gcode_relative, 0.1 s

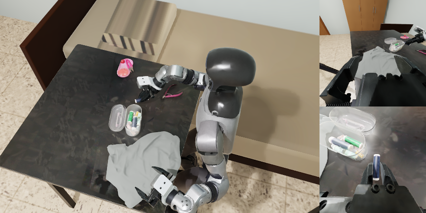R 322 -100 42, 54 41 -73, 60 -80 0, 16. L 164 275 141, 89 -38 -26, -37 -92 9, 81. Camera 17 590 1054, 17 -55 -82, -95 -30 0

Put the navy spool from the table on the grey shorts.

T1 G91 G1 X-2.2 Y0.6 Z2.6 A0.0 B-0.2 C0.1 S0.0
